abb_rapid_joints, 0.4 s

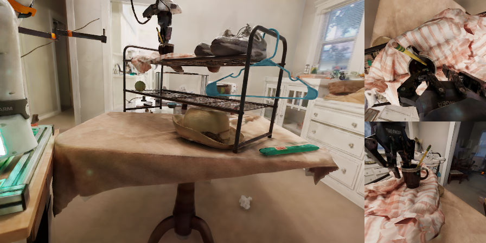R joints 16 27 22 -67 -14 91 36, 594 336 387, 1 -7 -100, 0 100 -7, 40. Camera 201 -662 247, 46 86 -23, 89 -45 6
MoveAbsJ [15.7,27.2,22.0,-67.3,-13.7,91.2,35.8], vmax, fine, tool0;
g_MoveTo 39.8;

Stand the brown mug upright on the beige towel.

MoveAbsJ [14.2,24.9,22.2,-71.5,-12.0,94.6,35.3], vmax, fine, tool0;
g_MoveTo 39.7;
